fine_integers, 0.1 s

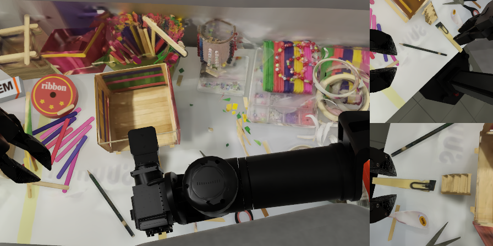R 195 85 48, -4 -1 -100, 26 -97 0, 33. L 262 316 132, -32 -38 -87, -76 64 0, 21. Camera 153 36 897, 28 2 -96, 6 -100 0
19504,8487,4769,31094,4040,-647,3334,26168,31557,13223,11164,-24055,3048,2149

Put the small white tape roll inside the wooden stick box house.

22219,5040,6602,30176,8424,-470,3436,26165,31558,13211,11158,-24071,3051,2204
